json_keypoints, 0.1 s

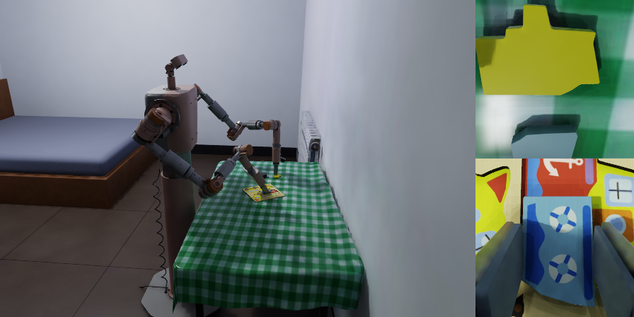R 479 31 24, 50 24 -83, 47 -88 3, 30. L 538 266 43, 1 -5 -100, 0 -100 5, 75. Camera 513 -1776 863, -10 93 -34, 99 10 0
{"right": {"points": [419.0, 2.3, 124.0, 467.3, 53.5, 23.6, 491.1, 9.4, 25.1]}, "left": {"points": [536.7, 271.7, 162.8, 538.3, 218.4, 45.4, 538.4, 313.0, 40.6]}}

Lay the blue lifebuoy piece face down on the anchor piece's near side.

{"right": {"points": [418.4, 1.4, 137.7, 468.4, 51.8, 38.4, 489.8, 12.7, 39.3]}, "left": {"points": [532.5, 278.1, 171.2, 534.0, 215.5, 59.7, 534.3, 302.6, 45.7]}}
